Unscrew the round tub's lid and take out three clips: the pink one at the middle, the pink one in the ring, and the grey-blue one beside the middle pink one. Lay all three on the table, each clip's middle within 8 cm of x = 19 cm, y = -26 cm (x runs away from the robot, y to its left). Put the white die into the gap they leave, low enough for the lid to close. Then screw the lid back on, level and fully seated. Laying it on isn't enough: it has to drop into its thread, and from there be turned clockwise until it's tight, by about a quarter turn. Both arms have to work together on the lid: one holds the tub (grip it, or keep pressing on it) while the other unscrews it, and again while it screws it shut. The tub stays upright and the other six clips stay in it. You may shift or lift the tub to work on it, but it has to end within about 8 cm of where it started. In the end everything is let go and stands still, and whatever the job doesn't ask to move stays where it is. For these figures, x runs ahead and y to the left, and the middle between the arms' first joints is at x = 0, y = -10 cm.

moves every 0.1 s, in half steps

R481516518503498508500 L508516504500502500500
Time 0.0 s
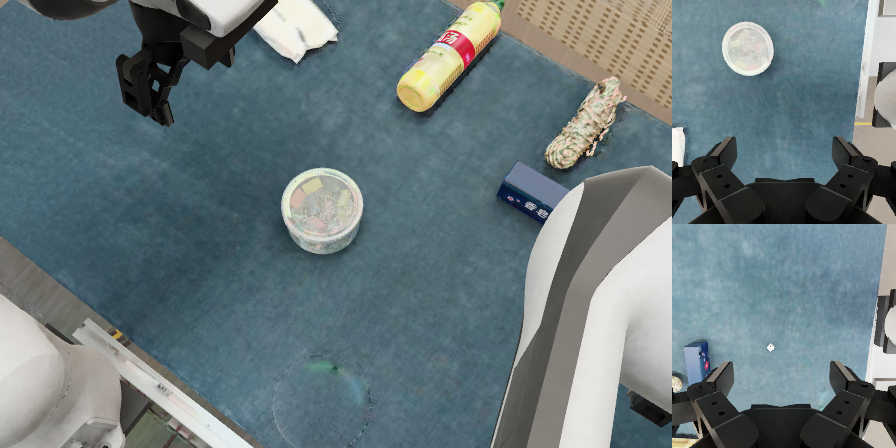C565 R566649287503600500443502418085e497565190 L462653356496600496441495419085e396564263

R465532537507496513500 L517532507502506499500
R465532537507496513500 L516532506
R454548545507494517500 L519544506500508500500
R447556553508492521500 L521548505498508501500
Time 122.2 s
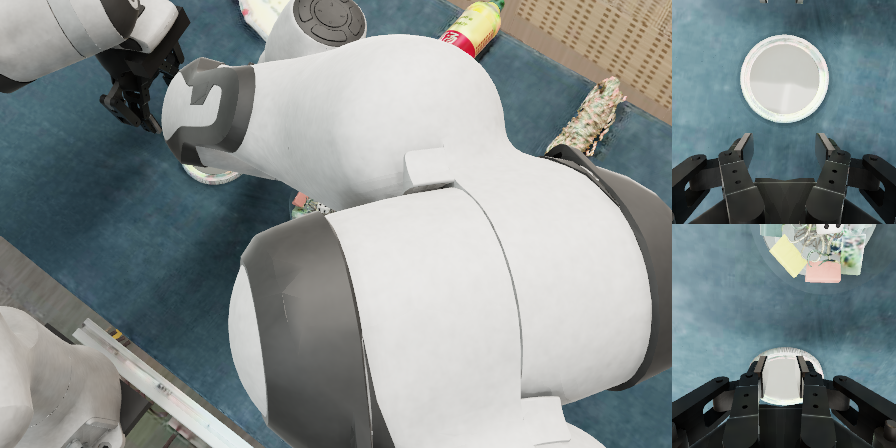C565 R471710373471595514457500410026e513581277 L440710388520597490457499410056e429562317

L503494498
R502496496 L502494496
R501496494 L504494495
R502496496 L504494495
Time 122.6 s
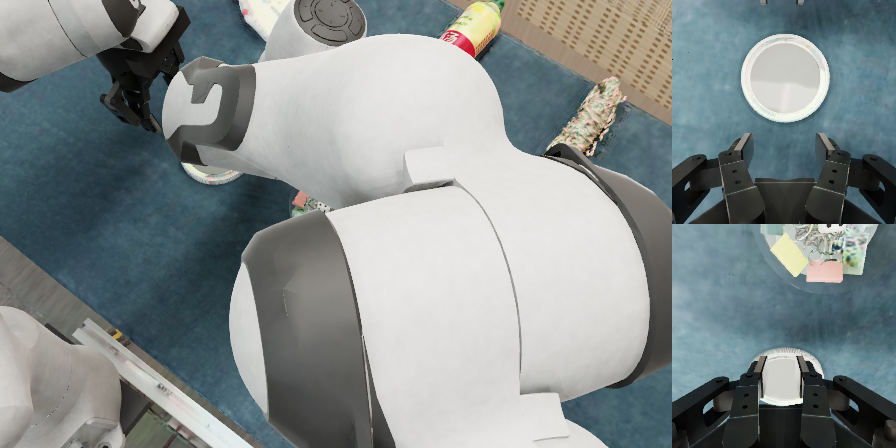C565 R471710373471595514457500410026e513581277 L440710388520597490457499410056e429562317

R502496496 L504494495
R502496496 L504494495
R502496496 L504494495
R503496498 L502494496
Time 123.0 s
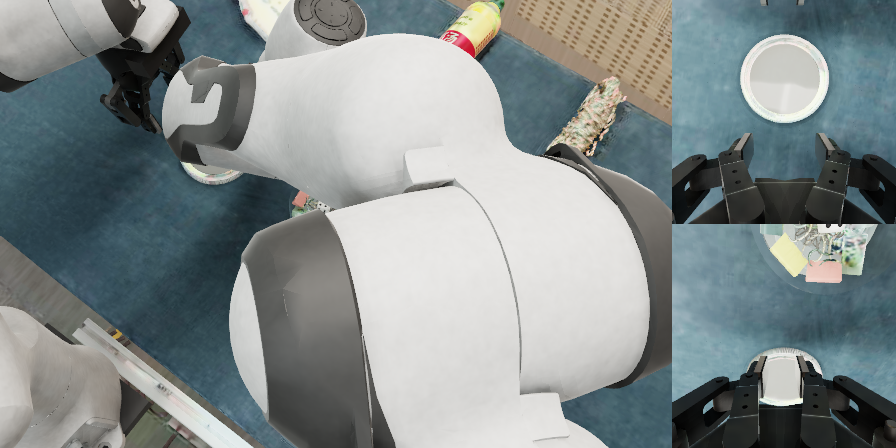C565 R471710373470595513458500409026e513581277 L440710388520597489457499410056e429562317

R503496498 L502494496
R503496498 L500494497
R503496498 L500496497
R503496498 L499498496
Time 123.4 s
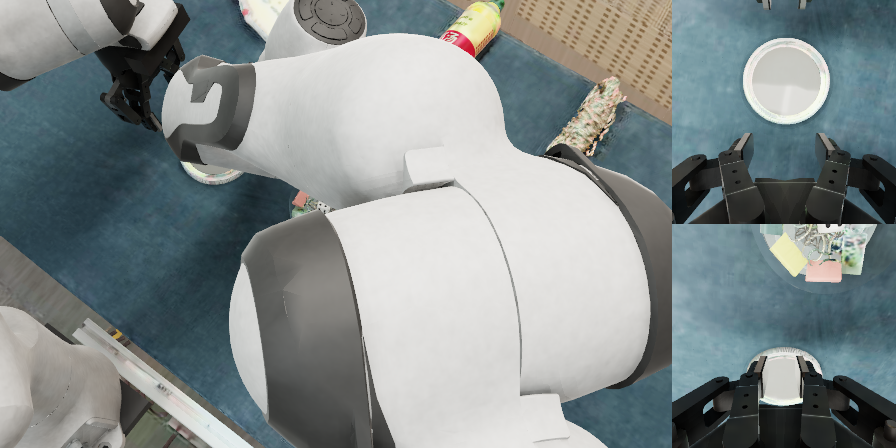C565 R471710373470595513458500409026e513581277 L440710388521597490457500410056e428562317

R503498498 L499500496
R503500498 L499502496
R502500496
R502502496
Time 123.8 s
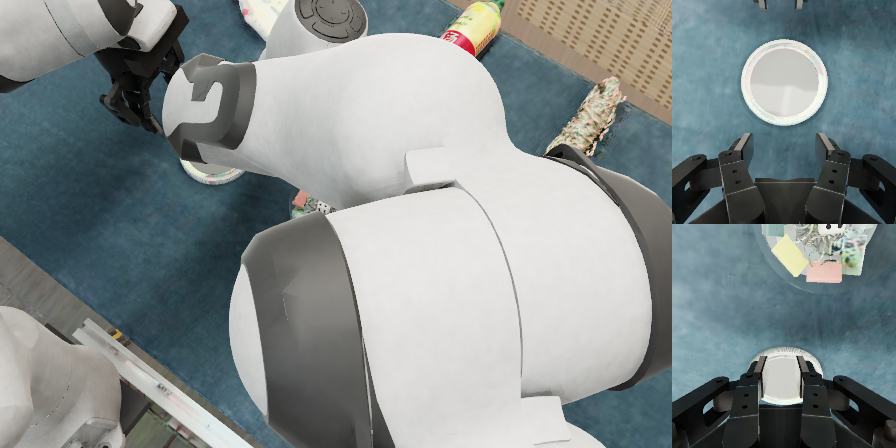C565 R472710373471595514458500409026e513581277 L440710387522597489458500409056e428562317

R500502497
R499502496
R498524497500500500530 L498520501
R498542497500500500530 L498536501
R497546500500500500530 L498542501
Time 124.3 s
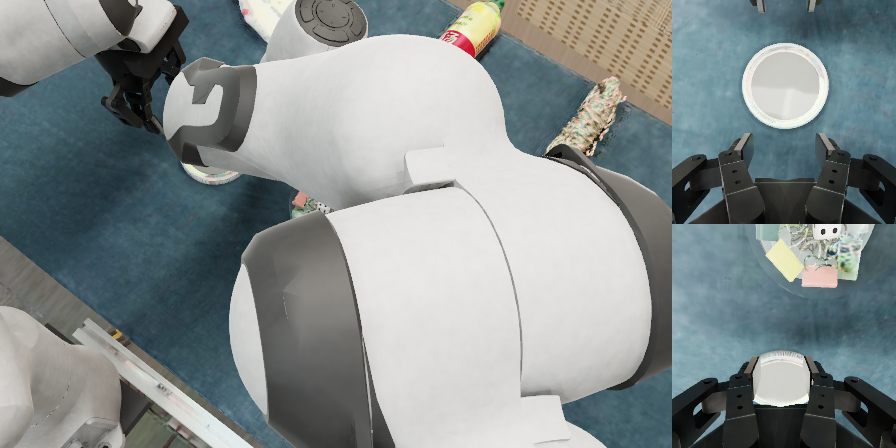C565 R472711371471595512458499409045e514581277 L441710387524597490458501409056e428562317

R495554506503502500517 L492552503
R495554513 L487556507500502507500
R493550515 L487554509500502507500
R493544515 L489548513500502507500
